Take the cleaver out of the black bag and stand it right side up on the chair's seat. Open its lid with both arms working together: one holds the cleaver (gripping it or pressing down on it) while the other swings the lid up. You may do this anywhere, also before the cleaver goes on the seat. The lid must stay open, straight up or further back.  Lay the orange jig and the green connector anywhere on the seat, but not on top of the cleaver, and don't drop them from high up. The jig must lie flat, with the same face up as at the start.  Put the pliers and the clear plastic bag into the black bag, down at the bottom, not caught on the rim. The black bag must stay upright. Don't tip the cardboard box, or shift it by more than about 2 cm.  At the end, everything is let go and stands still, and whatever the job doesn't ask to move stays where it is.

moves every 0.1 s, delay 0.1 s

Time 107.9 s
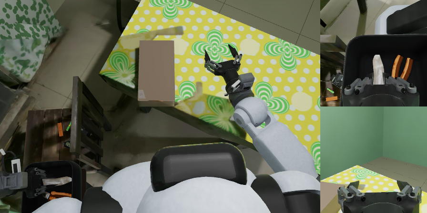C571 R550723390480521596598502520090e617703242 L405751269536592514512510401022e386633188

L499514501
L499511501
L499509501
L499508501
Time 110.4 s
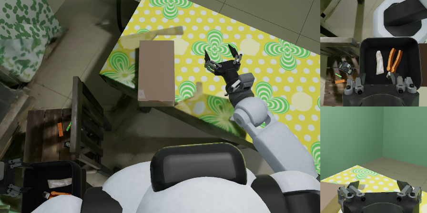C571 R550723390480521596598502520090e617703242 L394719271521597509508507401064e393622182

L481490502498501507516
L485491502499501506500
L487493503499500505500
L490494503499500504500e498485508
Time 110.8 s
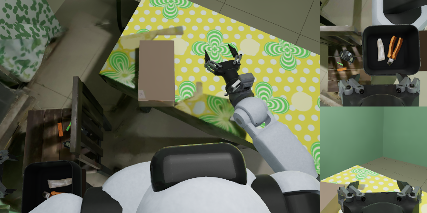C571 R550723390480521596598502520090e617703242 L387715272512599506506506400085e392617185

L492495502e499482508
L493496500499500502500
L492496501499500503505
L493496501499500503505
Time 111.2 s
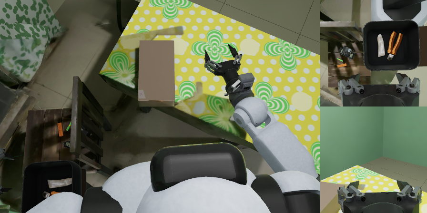C571 R550723390480521596598502520090e617703242 L384713273508600505506505400086e391613187

L493496502e500489505
L495497501e501487505
L497498500
hold
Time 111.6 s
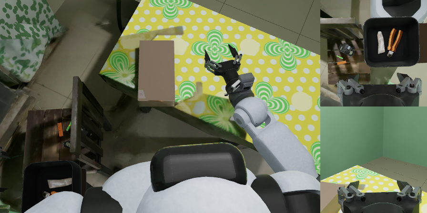C571 R550723390480521596598502520090e617703242 L382712273506600504505504400089e391610189

hold
hold
hold
hold
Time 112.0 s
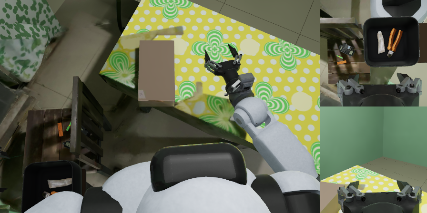C571 R550723390480521596598502520090e617703242 L382712273506600504506504400089e391610189

hold
hold
hold
hold
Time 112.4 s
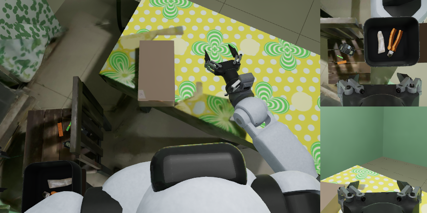C571 R550723390480521596598502520090e617703242 L382712273506600504506504400089e391610189

hold
hold
hold
hold
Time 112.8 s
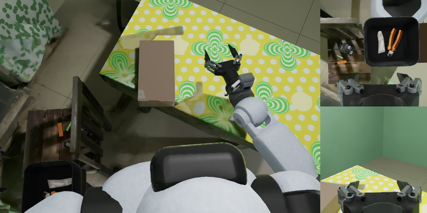C571 R550723390480521596598502520090e617703242 L382712273506600504506504400089e391610189

done
